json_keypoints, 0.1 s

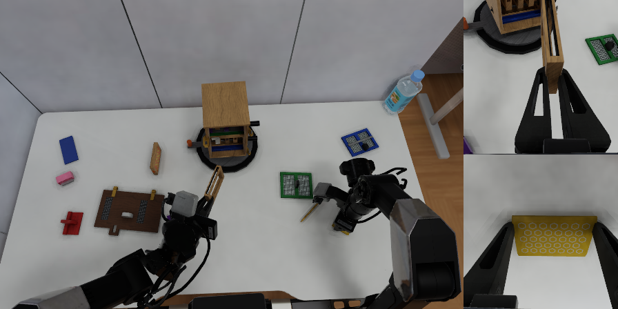R 269 -323 12, 1 1 -100, 82 -57 0, 69. L 287 38 169, 81 -42 -41, -39 -91 17, 12. Camera 72 -12 879, 42 -1 -91, -5 -100 -1
{"right": {"points": [268.2, -324.0, 132.5, 232.6, -297.9, 12.3, 306.2, -348.7, 12.7]}, "left": {"points": [189.8, 89.0, 218.5, 280.3, 23.6, 171.7, 292.7, 52.5, 166.4]}}

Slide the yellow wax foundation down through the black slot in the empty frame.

{"right": {"points": [267.9, -324.0, 140.7, 248.9, -309.4, 20.6, 289.3, -337.3, 20.9]}, "left": {"points": [189.8, 88.8, 218.6, 282.6, 28.9, 170.7, 290.4, 47.0, 167.4]}}
